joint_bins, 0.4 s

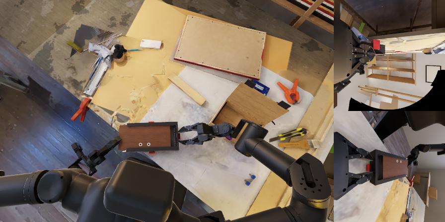R joints 65 -130 -33 -109 -55 -18 42, 320 -63 57, -30 70 -64, 92 40 0, 44. L joints 85 64 -3 -135 115 -26 -51, 192 222 65, 90 -45 0, 0 -1 100, 4. Camera 158 -38 957, 27 9 -96, 36 -93 1

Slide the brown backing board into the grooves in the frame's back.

128 128 128 128 128 128 128 105 129 128 130 128 130 129 128 42
